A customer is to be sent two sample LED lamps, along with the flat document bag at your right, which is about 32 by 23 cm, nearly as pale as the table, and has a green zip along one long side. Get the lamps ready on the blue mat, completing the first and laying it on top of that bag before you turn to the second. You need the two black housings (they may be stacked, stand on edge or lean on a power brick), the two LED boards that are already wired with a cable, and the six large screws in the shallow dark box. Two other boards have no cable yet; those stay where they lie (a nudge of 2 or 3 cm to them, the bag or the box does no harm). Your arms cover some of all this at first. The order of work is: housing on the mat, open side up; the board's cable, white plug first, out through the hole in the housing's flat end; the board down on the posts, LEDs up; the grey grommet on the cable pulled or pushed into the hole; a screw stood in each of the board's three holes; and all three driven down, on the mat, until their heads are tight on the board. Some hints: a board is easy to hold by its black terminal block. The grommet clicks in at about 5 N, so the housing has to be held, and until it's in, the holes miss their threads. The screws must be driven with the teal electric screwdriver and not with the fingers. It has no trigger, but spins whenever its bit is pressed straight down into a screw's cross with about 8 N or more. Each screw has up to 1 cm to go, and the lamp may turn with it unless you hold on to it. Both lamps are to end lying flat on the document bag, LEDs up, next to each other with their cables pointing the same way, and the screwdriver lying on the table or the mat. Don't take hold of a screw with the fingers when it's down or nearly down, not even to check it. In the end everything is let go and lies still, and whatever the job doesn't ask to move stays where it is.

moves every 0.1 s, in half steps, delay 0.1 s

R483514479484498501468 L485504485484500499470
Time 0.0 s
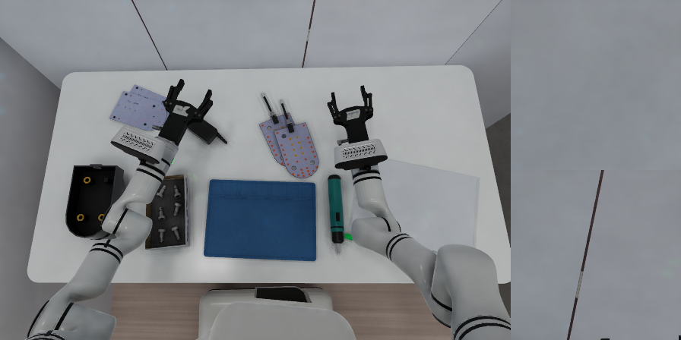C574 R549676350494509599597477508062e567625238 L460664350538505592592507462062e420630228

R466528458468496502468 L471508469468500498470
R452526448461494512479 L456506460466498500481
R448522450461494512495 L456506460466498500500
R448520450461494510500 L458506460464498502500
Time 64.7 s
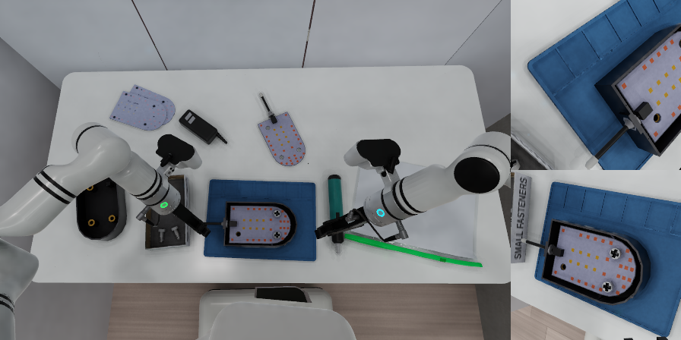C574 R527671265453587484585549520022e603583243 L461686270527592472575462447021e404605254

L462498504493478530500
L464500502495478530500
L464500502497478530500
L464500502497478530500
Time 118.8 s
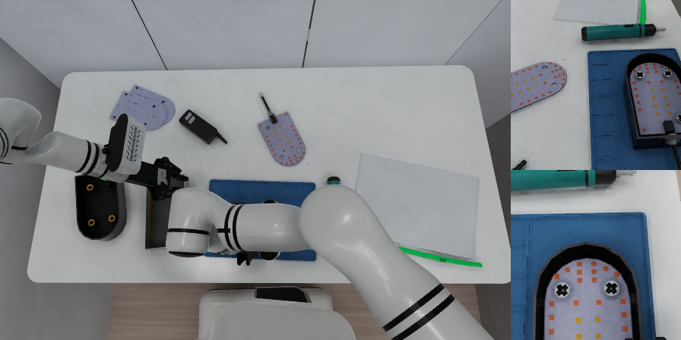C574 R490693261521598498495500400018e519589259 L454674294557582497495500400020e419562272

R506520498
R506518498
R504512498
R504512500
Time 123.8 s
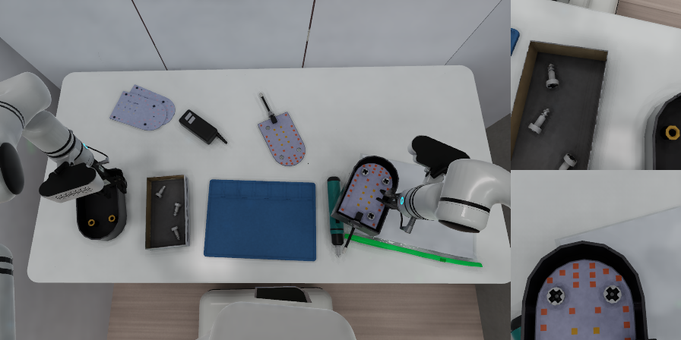C574 R571688283508598517590501456003e601574248 L408688295508598481403502474031e422576273

R555510515502486500498 L486508497498512504500
R547510516504482500498 L498504498
R545510514504486500498
R538510510502490500498
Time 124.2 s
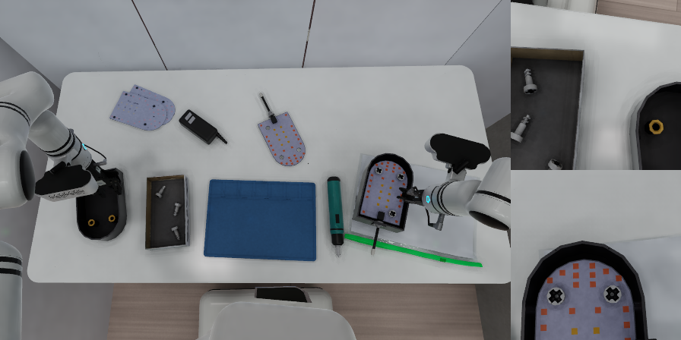C574 R582690286506598519595500469003e606574241 L405689295504598480402500482031e422579273

R524506509
R514510505500498500498e507518486
R506514502e507524488
R504516502500500502498
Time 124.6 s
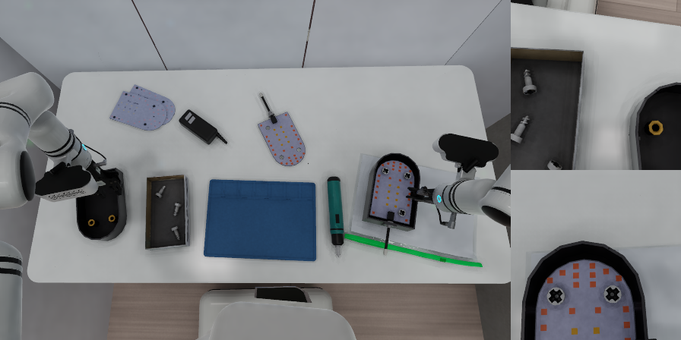C574 R587692287505598519596500473003e607575239 L405689294504598479402500482031e422579273

R504514504502498500498
R502512504
R502514502500498500498
R502514502
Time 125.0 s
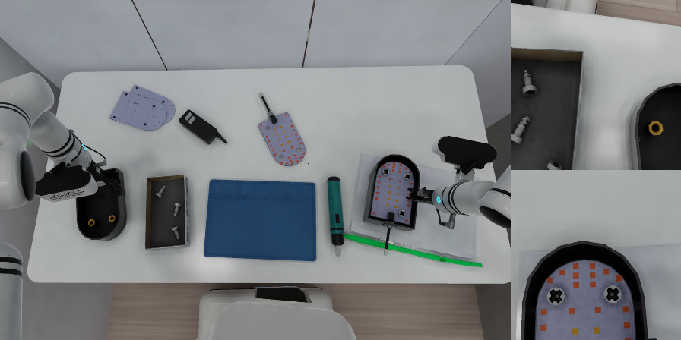C574 R588695287506598520597500474003e607578238 L405689294504598479402500482031e422579273

R500508500
hold
hold
hold
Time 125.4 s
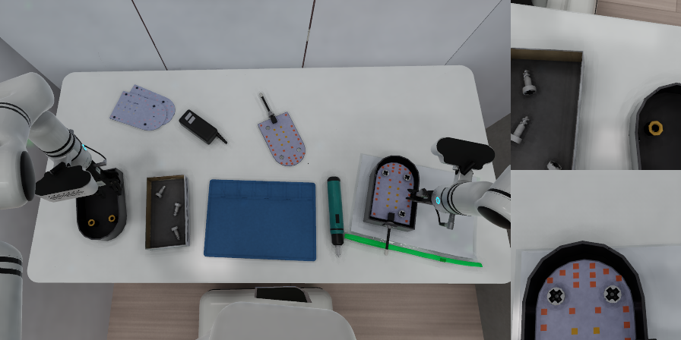C574 R588696287506598520597500475003e607579238 L405689294504598479402500482031e422579273

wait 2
R500506500502498504498
R502510498502498506498
R506508496
R506508498
R500510500
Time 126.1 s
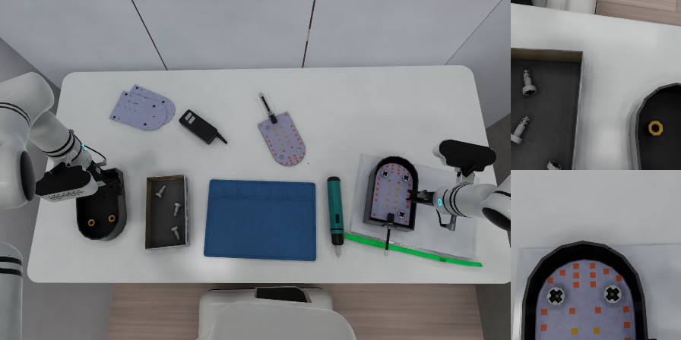C574 R588698287503598521597502476003e608580237 L405689294504598479402500482031e422579273

R500510498
R500508500
R502508498e502514492
R500508500e502514492
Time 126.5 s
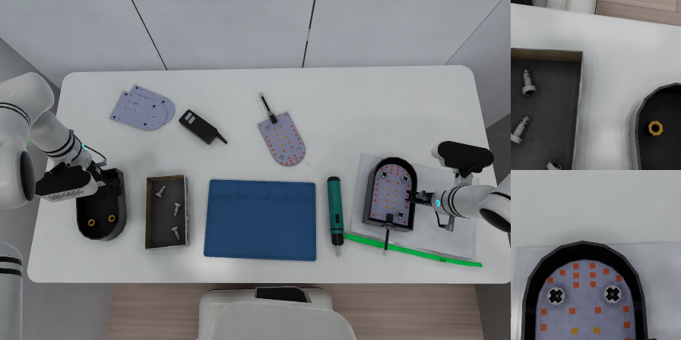C574 R589699287503598521597502476003e608581237 L405689294504598479402500482031e422579273

R500508500
R500506500
R500508498
R500500500
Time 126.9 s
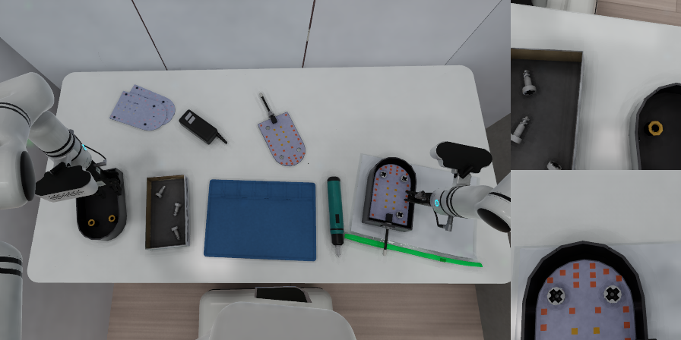C574 R589700287503598521597503476003e608583236 L405689294504598479402500482031e422579273

R500500500
R500498498
hold
hold
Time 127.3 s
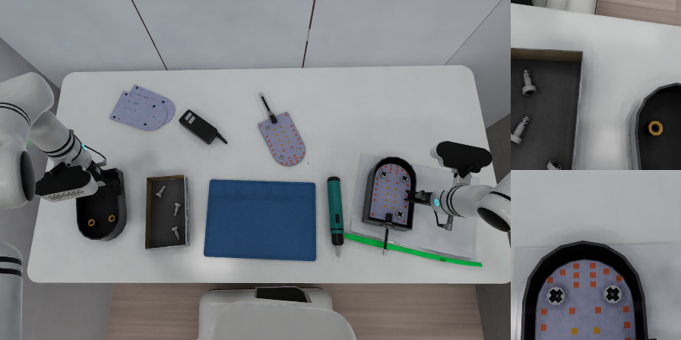C574 R589700287503598521597503476003e608583236 L405689294504598479402500482031e422580273

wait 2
R500500500500500500518 L503526486
R500500500500500500518 L505552474502500500500
R500500500500500500514 L507554472
L507544482
R498474496 L504538490
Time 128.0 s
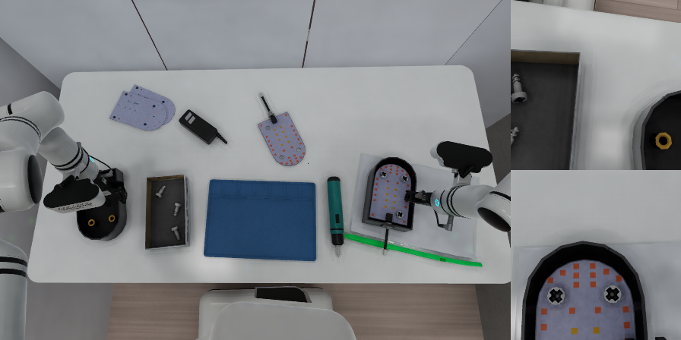C574 R589700287503598521597502476019e608582236 L405698290504598480402500482031e423582273

R496450492 L506536492
R475448513508490502500 L504522496
R456458532514484503500 L504508500
R457470530512486505500 L502500504
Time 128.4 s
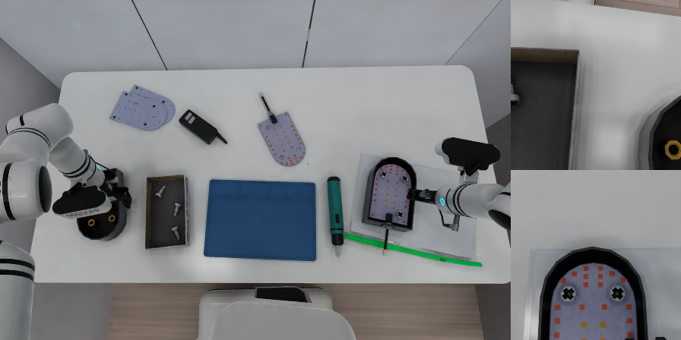C574 R586692288501597524598504479019e609577235 L406703289504598480402500482031e422587272

R454482534512484505500
R450490544516482503500
R442492545516482505500
R440494541516482505500
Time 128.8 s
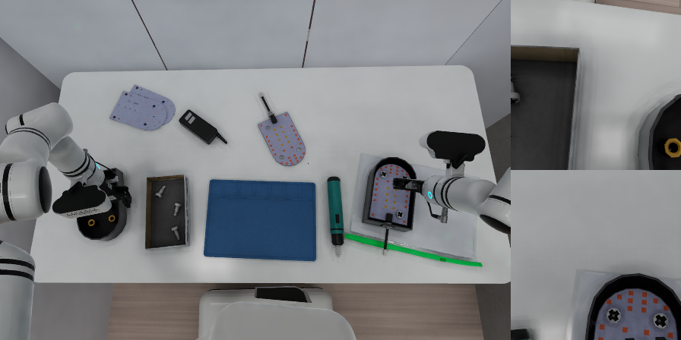C574 R576688296496594533599507491019e608578236 L406703289504598480402500482031e422588271

R442496545518482503500
R442500539514484505500
R446504538514484505500
R446502548518482501500
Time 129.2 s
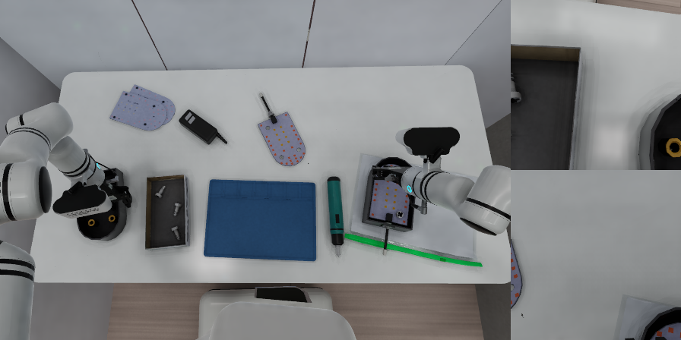C574 R565688305489590543599510505019e606583238 L406703289504598480402500482031e422588271

R446502542516484503500
R446504540516486503500
R448506546518484501500
R446508540516486501500
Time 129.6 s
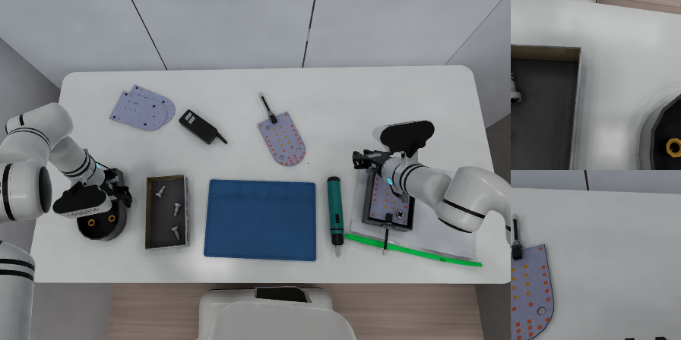C574 R554688315482583553598509519019e603591240 L406703289504598480402500482031e422588271

R450510540518486501500
R448512542518486501500
R454514536514488501500
R471508523508494500500
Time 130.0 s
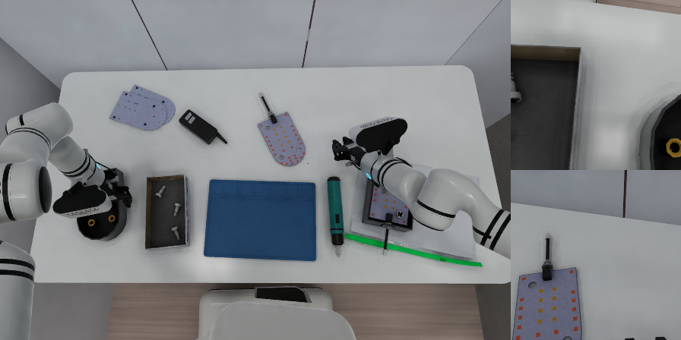C574 R543689323476576561595506531019e598600241 L406703289504598480402500482031e422588271

R479508521508496498500
R477510523510494498500
R477514517508494500500
R485512513506496500500
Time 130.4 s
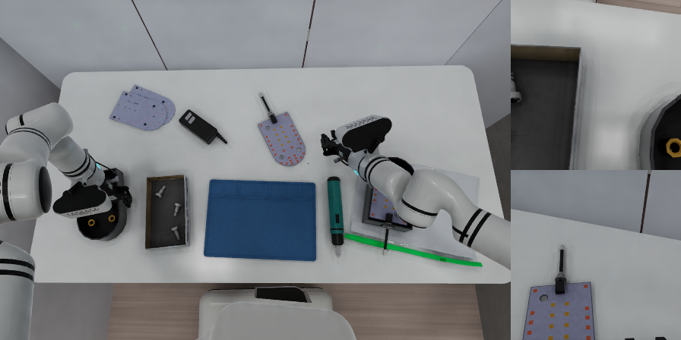C574 R537691328473572564593503535019e594605241 L406703289504598480402500482031e422588271

R489510512506498500500
R490508510504498500500
R492508506502498498500e490506506
R492506510504496498500
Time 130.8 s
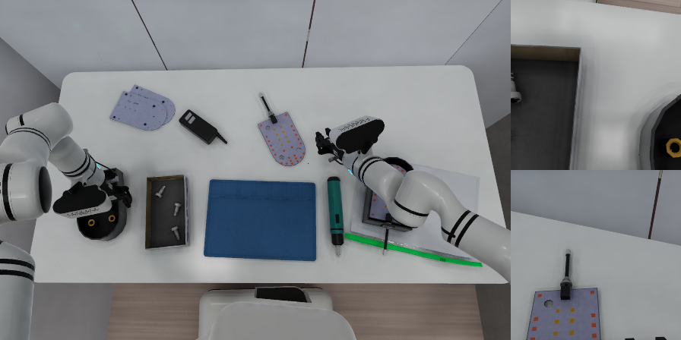C574 R535692330472570566593502537019e591608241 L406703289504598480402500482031e422588271

R488506509
R492506508504498500500
R494502504
R500504498
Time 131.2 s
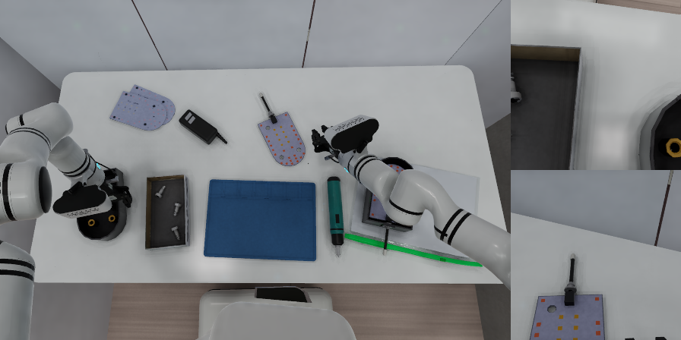C574 R533693332471568568592500539019e589610242 L406703289504598480402500482031e422588271

R504504500
R504502500
R502502498
hold
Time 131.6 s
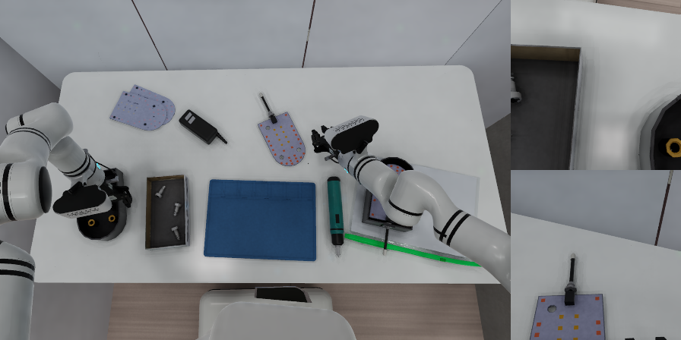C574 R533693332471568568592500539019e589610241 L406703289504598480402500482031e422588271

hold
hold
hold
L500500500500500500469
L500500500500500500469
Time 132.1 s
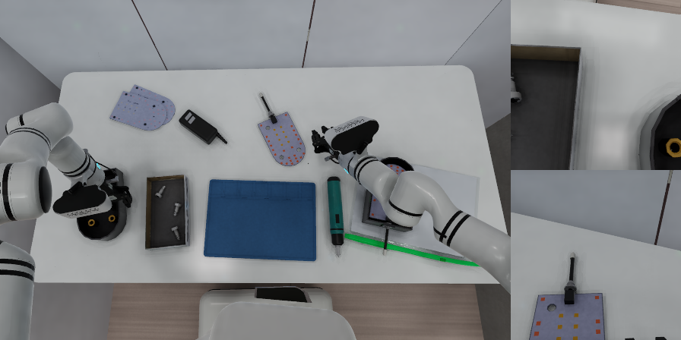C574 R533693332471568568592500539019e589610241 L406703289504598480402500482025e422588271

L500500500500500500482
hold
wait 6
L500466500
L500434500
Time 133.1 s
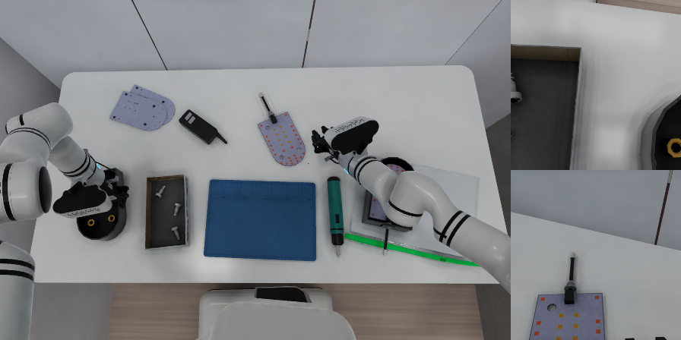C574 R533693332471568568592500539019e589610241 L406703289504598480402500482003e423586272

L520416507502492502498
L536418506504484502498
L558444503504478500498
L566470503504474502498
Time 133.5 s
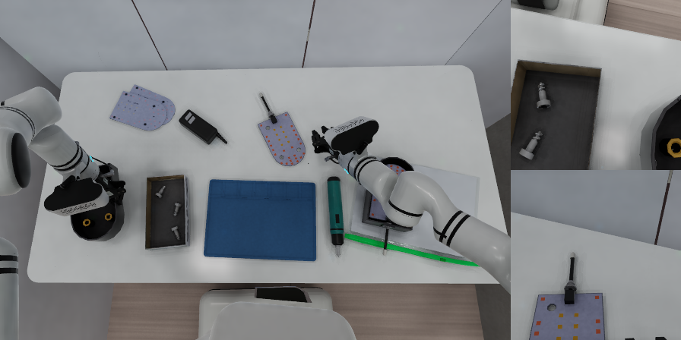C574 R533693332471568568592500539019e589610241 L411689289505598481403500474003e428570275

L562486501502478500498
L562492501500478500498
L568494501502474502498
L562494499502480502498
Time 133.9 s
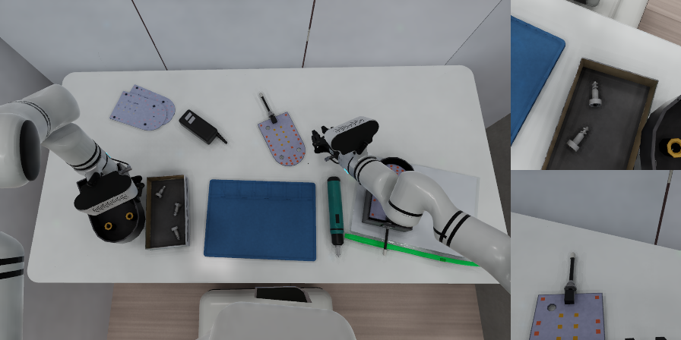C574 R533693332471568568592500539019e589610241 L424686289508598484411499455003e435563275

L562496497500480500498
L568498499502476500498
L562498501502480500498
L562498499500478500498e550496494
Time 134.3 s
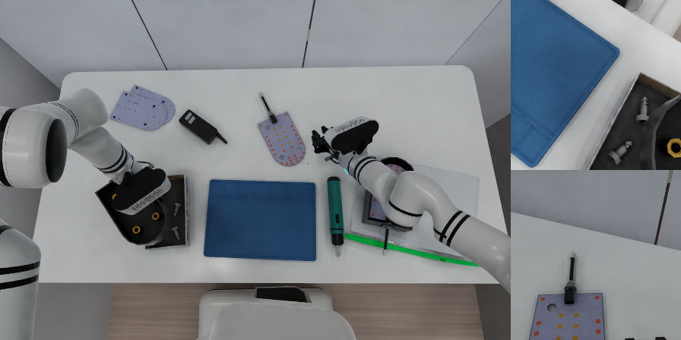C574 R533693332471568568592500539019e589610241 L437686289510599486420500440003e444560274

L568500499500474500498e554498493
L560500497500480500498
L558502497502480500498
L566502499502476500498
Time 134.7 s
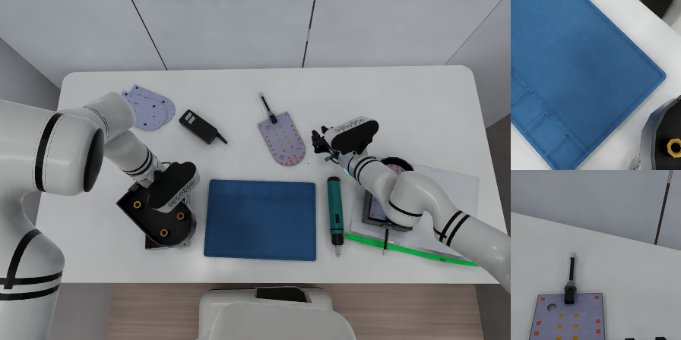C574 R533693332471568568592500539019e589610241 L450686289512599489432500426003e453559273

L562502497500480500498
L562502499500480500498
L568504499500476500498
L562502497500480498498
